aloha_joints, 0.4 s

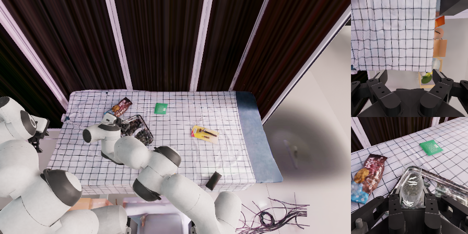R joints 62 53 -17 -75 -44 126 64, 600 252 110, 65 -35 -67, -49 -87 -1, 36. L joints 12 -10 29 -127 7 118 82, 367 587 295, -1 1 -100, -100 0 1, 85. Camera -90 -43 1237, 55 -3 -84, -1 -100 3
[0.205, -0.179, 0.511, -2.225, 0.119, 2.067, 1.438, 1.00, 1.088, 0.929, -0.292, -1.312, -0.760, 2.205, 1.121, 0.42]

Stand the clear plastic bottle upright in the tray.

[0.204, -0.179, 0.511, -2.225, 0.119, 2.067, 1.438, 1.00, 1.082, 0.940, -0.291, -1.300, -0.744, 2.198, 1.110, 0.00]
